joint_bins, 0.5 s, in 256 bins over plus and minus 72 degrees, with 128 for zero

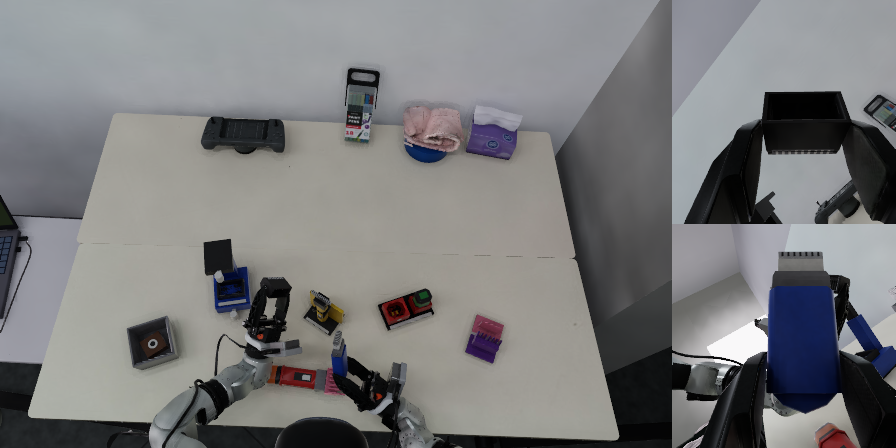R joints -23 -45 66 0 89 -43 48, 232 -18 143, 43 77 47, 84 -15 -52, 40. L joints -47 47 -70 12 7 -8 73, 358 112 195, 76 -24 60, 32 -67 -67, 45. Camera 26 -6 1099, 47 1 -88, 4 -100 1

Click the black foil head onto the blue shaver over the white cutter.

128 128 127 128 128 128 128 0 116 128 121 136 164 140 131 0
